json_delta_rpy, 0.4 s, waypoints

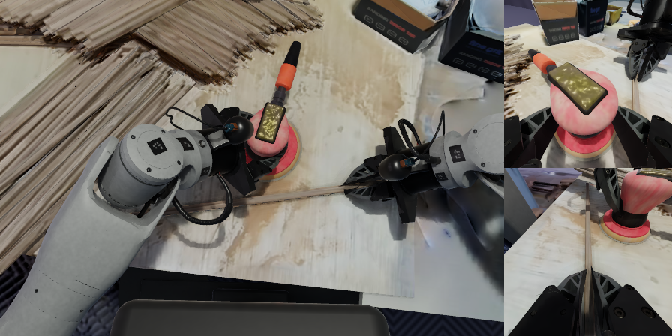R 257 -156 10, -11 70 -71, 99 16 0, 11. L 329 -25 42, 36 -65 -67, -88 -48 0, 64. Camera 110 -3 815, 21 1 -98, 3 -100 0

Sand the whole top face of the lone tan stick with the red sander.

{"right": {"position": {"x": 0.0, "y": -0.2, "z": 0.1}, "rotation": {"roll": -0.1, "pitch": 0.0, "yaw": 0.0}, "grip": 0.00}, "left": {"position": {"x": -0.4, "y": -0.3, "z": -0.2}, "grip": 1.00}}
